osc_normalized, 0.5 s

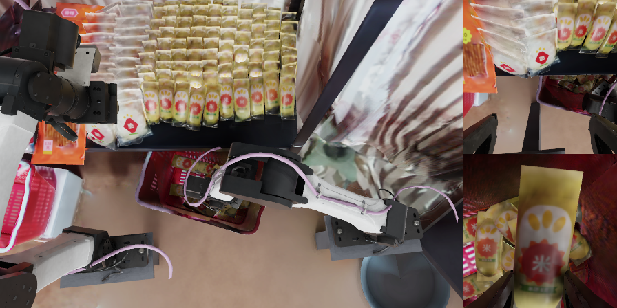R 170 4 -207, 28 -17 -95, -62 -78 -4, 35. L 257 250 243, 28 -4 -96, -10 -100 1, 69. Camera -25 25 840, 27 -3 -96, -10 -100 0

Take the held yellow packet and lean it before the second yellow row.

[-0.048, -0.057, 0.205, -0.103, -0.165, 0.104, 0.27, -0.038, -0.311, -0.180, 0.035, 0.143, -0.057, -0.32]
